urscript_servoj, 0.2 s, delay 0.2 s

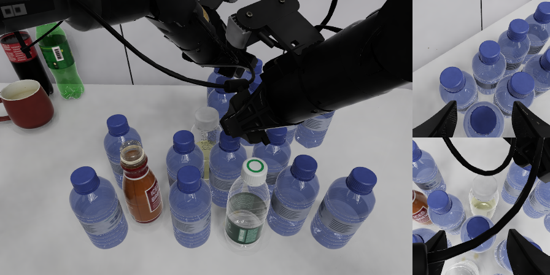R joints 40 85 -59 -2 29 -1, 312 -65 212, 51 41 -75, 63 -78 0, 53. L joints -39 123 -112 1 38 0, 477 -45 189, 55 -42 -72, -61 -79 0, 52. Camera 34 -16 440, 72 0 -70, 1 -100 1
servoj([0.6908, 1.4779, -1.0356, -0.0306, 0.5050, -0.0167]) # right
rq_move(120) # right
servoj([-0.6723, 2.1505, -1.9466, 0.0189, 0.6717, 0.0045]) # left
rq_move(122) # left

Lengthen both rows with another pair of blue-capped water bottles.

servoj([0.6847, 1.4882, -1.0405, -0.0119, 0.4998, -0.0373]) # right
rq_move(118) # right
servoj([-0.6557, 1.9186, -1.6350, 0.0181, 0.6466, 0.0043]) # left
rq_move(118) # left
